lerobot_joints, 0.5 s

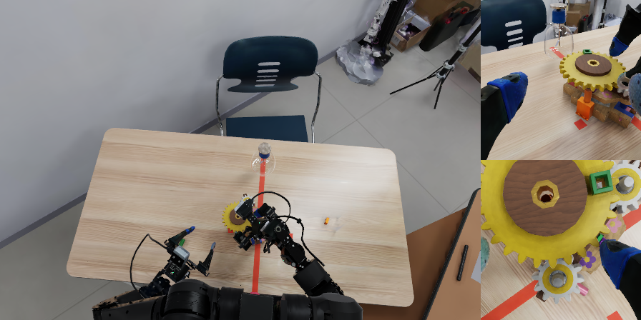R joints 20 9 -43 89 19 11 -65, 287 47 123, 31 42 -85, 80 -60 0, 83. L joints 18 -62 47 88 -42 3 -59, 219 175 187, 86 -52 0, -52 -86 1, 77. Camera -28 50 1249, 44 3 -90, 9 -100 1
{"right_j1.pos": 19.7, "right_j2.pos": 8.9, "right_j3.pos": -42.8, "right_j4.pos": 89.0, "right_j5.pos": 19.4, "right_j6.pos": 10.6, "right_j7.pos": -65.3, "right_grip.pos": 89, "left_j1.pos": 18.0, "left_j2.pos": -62.0, "left_j3.pos": 47.4, "left_j4.pos": 88.4, "left_j5.pos": -42.3, "left_j6.pos": 3.1, "left_j7.pos": -59.2, "left_grip.pos": 82}

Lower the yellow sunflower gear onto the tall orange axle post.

{"right_j1.pos": 19.5, "right_j2.pos": 8.9, "right_j3.pos": -42.9, "right_j4.pos": 87.5, "right_j5.pos": 19.3, "right_j6.pos": 10.9, "right_j7.pos": -64.0, "right_grip.pos": 77, "left_j1.pos": 18.0, "left_j2.pos": -62.0, "left_j3.pos": 47.4, "left_j4.pos": 88.4, "left_j5.pos": -42.3, "left_j6.pos": 3.1, "left_j7.pos": -59.2, "left_grip.pos": 82}
